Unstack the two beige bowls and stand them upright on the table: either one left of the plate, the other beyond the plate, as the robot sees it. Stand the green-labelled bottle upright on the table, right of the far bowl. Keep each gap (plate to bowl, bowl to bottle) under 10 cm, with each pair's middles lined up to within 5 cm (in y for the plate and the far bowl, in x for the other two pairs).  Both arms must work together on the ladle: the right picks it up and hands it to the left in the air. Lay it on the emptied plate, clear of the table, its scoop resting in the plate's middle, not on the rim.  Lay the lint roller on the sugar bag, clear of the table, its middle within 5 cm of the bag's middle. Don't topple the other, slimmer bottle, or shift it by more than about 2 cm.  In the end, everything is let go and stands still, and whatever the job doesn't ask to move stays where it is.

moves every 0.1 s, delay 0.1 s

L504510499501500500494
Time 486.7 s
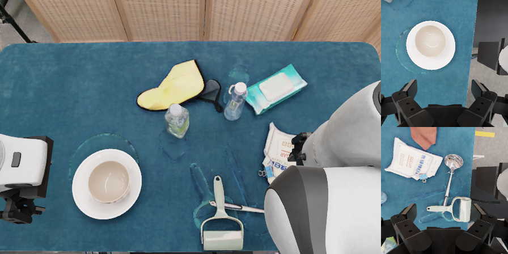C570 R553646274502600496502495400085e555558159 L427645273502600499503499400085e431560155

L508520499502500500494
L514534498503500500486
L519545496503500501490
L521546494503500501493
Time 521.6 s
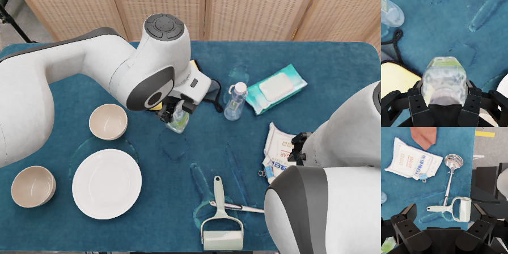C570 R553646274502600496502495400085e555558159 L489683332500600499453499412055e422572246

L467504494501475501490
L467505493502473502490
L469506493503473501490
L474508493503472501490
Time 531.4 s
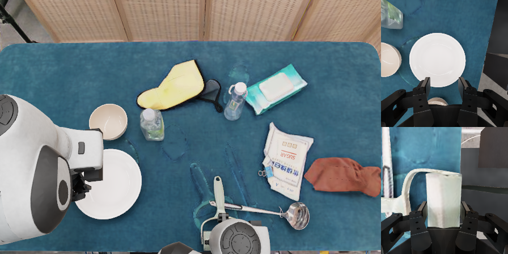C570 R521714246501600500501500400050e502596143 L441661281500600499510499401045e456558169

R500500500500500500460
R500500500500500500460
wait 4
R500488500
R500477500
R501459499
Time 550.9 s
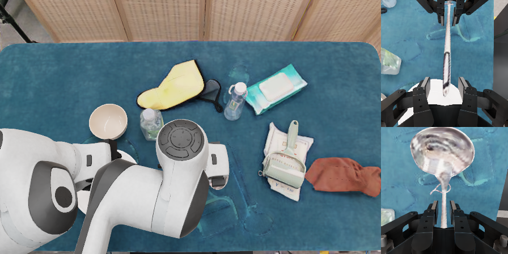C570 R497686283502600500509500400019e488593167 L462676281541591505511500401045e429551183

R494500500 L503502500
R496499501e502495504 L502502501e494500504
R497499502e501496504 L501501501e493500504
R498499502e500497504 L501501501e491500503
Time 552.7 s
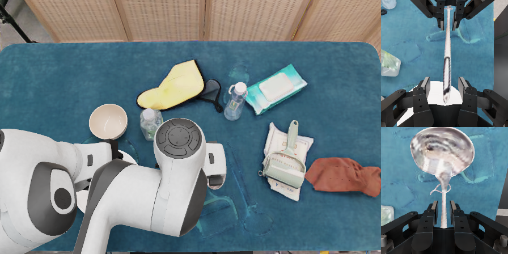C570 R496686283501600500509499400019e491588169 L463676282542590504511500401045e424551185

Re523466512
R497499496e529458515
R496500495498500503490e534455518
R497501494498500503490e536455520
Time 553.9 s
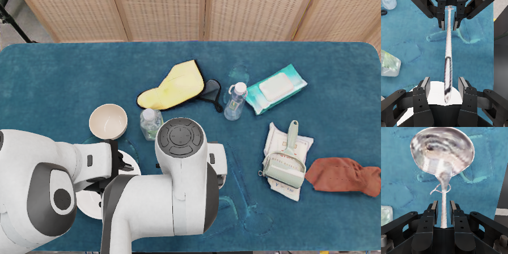C570 R496686283500600499509498400019e516561185 L463676282543590505511500401045e423552184

Re539482526
Re540484527
Re537487525
hold
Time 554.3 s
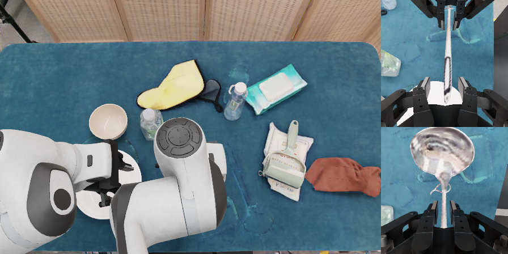C570 R495685283501600499509499400019e527556192 L463676282543590505511500401045e423552184

hold
R501499502
R503497503502500497490
R503497503502500497490
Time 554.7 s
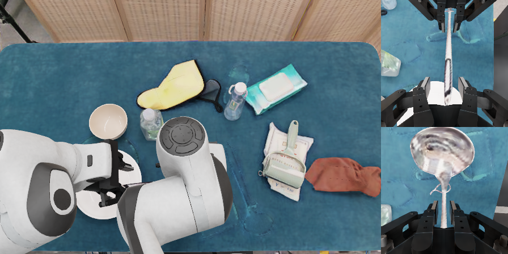C570 R495686283499600497509498400019e533554197 L463676282543590505511500401045e423552184

R503497502502500498490
R503497502
R503497502
R503498501
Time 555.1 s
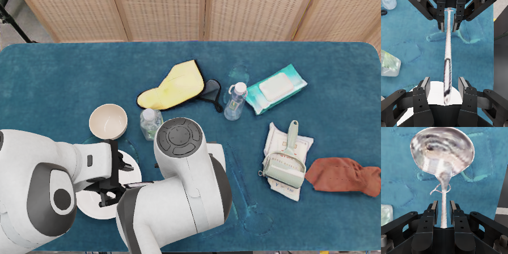C570 R495686283500600499509499400019e533554196 L463676282543590505511500401045e423552184

R502499500
hold
R501501499
R501501498
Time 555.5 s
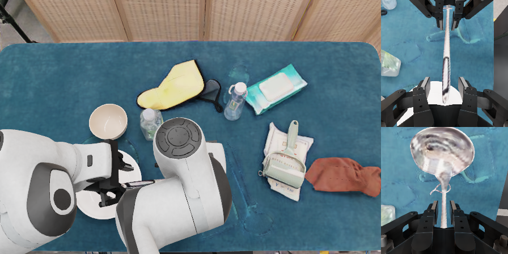C570 R495685284501600500509500400019e532554195 L463676282543590505511500401045e423552184

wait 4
L511506499500501498500
L521512497500501496500
L521512498500500496500
L521518499501501496494
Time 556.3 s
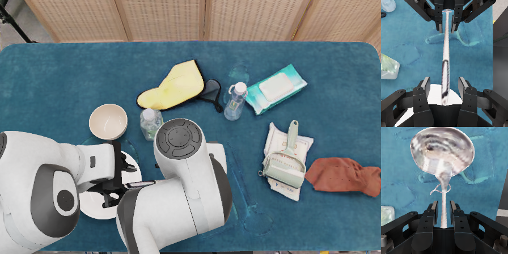C570 R496685283501600500509500400019e532554195 L466677281544590504511499401045e423551185

L518520502501501497494
L516521503501501497500
L514520504
L511518505
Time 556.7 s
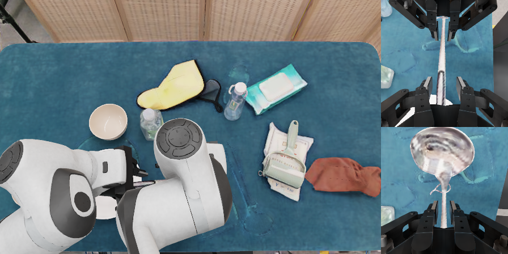C570 R496685283501600500509500400019e532554195 L472681279547588505512499401039e425551190

L508516506
L507514508
L505510509
L506510509
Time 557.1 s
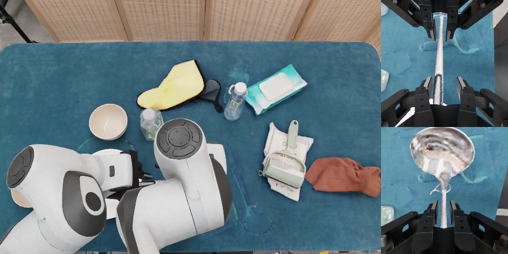C570 R496685283501600499509499400019e532554195 L473685279547588505512499401039e427551193

L507510510
L507511510
L506509510
L504507509
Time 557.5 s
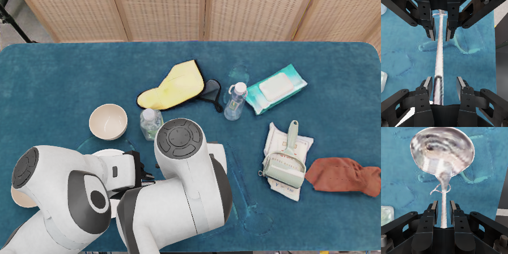C570 R496685283501600499509499400019e532554195 L475686279547588504512499401039e428551196

L504505509
L503504509
L503503509
L503503509
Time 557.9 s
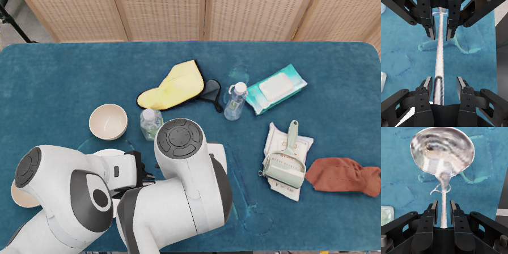C570 R496685283501600499509499400019e532554195 L475687279547588504511499401039e429551197

L503503507501501499461
L502503505500501499461
L501502503500500500464
L501501501500500500474
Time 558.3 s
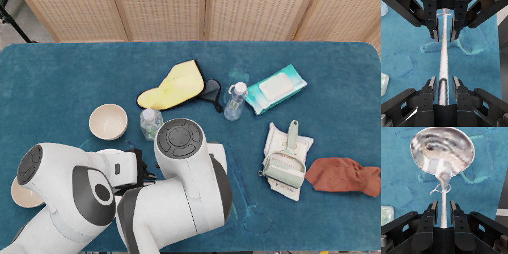C570 R496685283501600499509499400019e532554195 L475688281548588505511500401022e430551199

L501500500500500500481
L500500499500500500481
L500500499500500500481
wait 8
R499500500500500500523
R499500500500500500523
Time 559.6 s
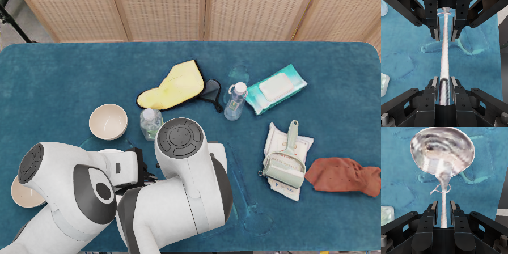C570 R496685283501600499509499400019e532554195 L476688281548588505511500401019e430551200

R499500500500500500523
R500501500500500500514
R503503499500500499505
R503503499 L500498500
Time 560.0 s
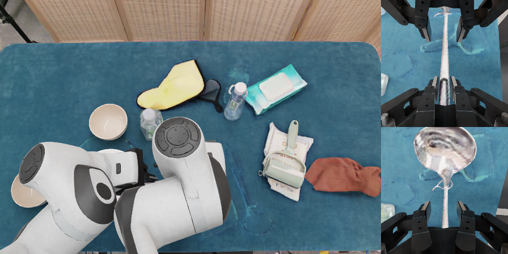C570 R495685283500600500510500400042e532554195 L476689281548588505510499401019e431551200

R503503499 L500498500
R503503500 L500498500
R504503500
R504502500
R503502501 L500498500
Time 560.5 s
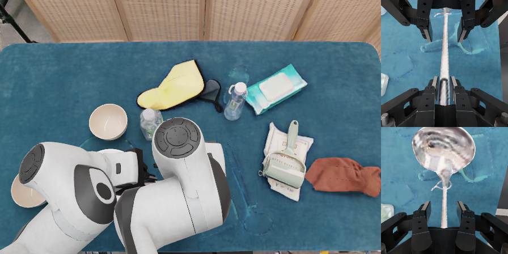C570 R495685283501600499510499400042e532554195 L475689281547588505511500401019e431551200

hold
R501488501
R500476501
R506462501501501500500 L492499503500503500490
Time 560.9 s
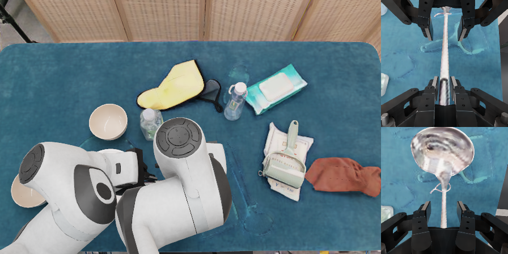C570 R496685283501600499509499400042e532554194 L475688281548588505511500401019e430551200

R509452501 L483501507500505500490
R510451501 L478502509500507500490
R521459499502500501510 L468503514499510500490
R530469497501500502510 L462505517498513500490
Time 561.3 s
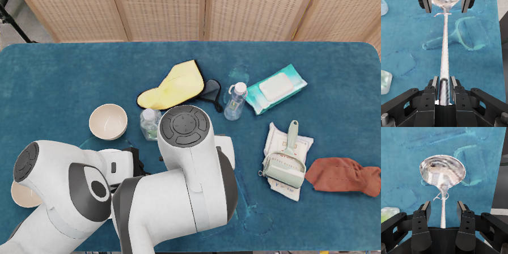C570 R500675284503600499507498400043e530555185 L472688282547588505507502400019e430551200

R538477495500500502507 L458507520498514501490
R543483494500500502508 L455510522497515502490
R545487493500500503508 L454512523497516502490
R544488493501500503506 L454513523496517502490
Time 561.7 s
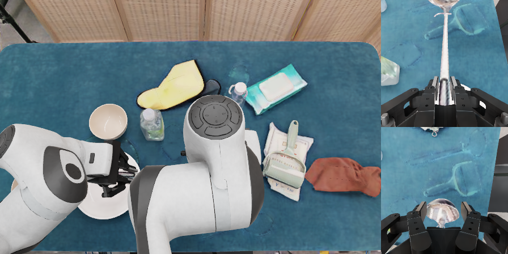C570 R512668284504600499506499400057e529557177 L460688288547588501494504400019e429552203

R543487493501500503508 L453513523496517502490
R542487492501499503508 L451514523496517503490
R542486493501499503507 L451514522496517503490
R543487494501499502508 L450514522496517503490
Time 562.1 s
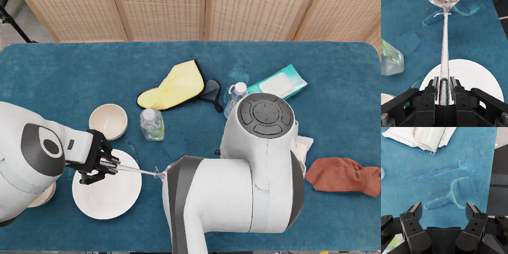C570 R526666284503600499504499400068e529558173 L447690294545589495479505402019e429554211

R545487494500499502508 L450514521496517502490
R547487494500499501506 L450514521496517502490
R546488495500499500506 L449514521495518503490
R544488495500499500506 L448515520495518503490
